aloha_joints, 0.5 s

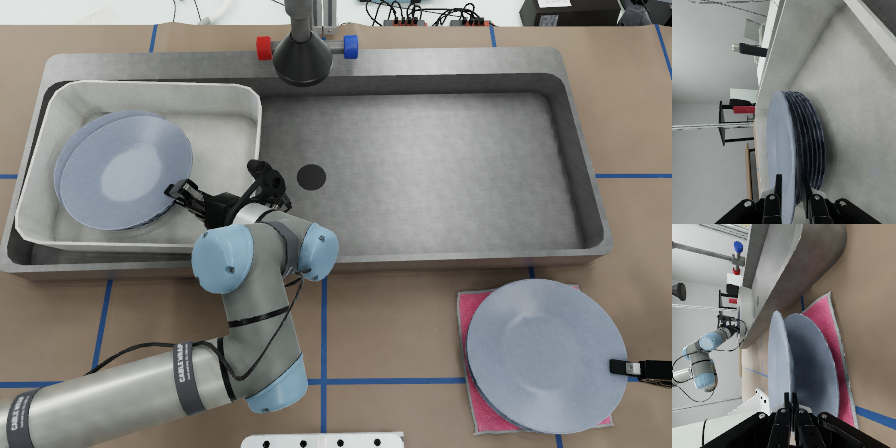R joints 12 -106 72 53 89 99, 216 -474 81, 19 89 -40, -9 -40 -91, 4. L joints -22 -140 -81 -43 -58 -53, 510 246 110, 47 80 -38, -20 -33 -92, 24. Camera 193 -13 801, 35 -2 -94, -2 -100 2
[-0.391, -2.439, -1.420, -0.745, -1.012, -0.919, 0.28, 0.203, -1.857, 1.261, 0.931, 1.545, 1.719, 0.05]

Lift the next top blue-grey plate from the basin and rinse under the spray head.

[-0.398, -2.429, -1.403, -0.757, -0.997, -0.926, 0.27, 0.188, -1.835, 1.223, 0.947, 1.533, 1.715, 0.01]
